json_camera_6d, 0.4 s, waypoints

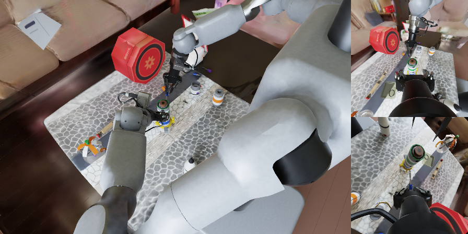R -41 -115 1145, -26 68 69, -97 -20 -17, 12. L -72 -24 969, 22 -14 97, 95 26 -18, 80. Camera 992, 0 -58 -82
{"right": {"position": [-0.041, -0.115, 1.145], "rotation": [-0.018, 0.709, -0.705, -0.965, -0.196, -0.173], "gripper": 0.012}, "left": {"position": [-0.072, -0.024, 0.969], "rotation": [0.227, -0.955, -0.190, 0.948, 0.261, -0.179], "gripper": 0.080}}

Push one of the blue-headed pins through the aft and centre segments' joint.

{"right": {"position": [-0.047, -0.115, 1.142], "rotation": [-0.010, 0.708, -0.706, -0.964, -0.194, -0.181], "gripper": 0.000}, "left": {"position": [-0.072, -0.024, 0.969], "rotation": [0.228, -0.955, -0.190, 0.948, 0.262, -0.179], "gripper": 0.080}}
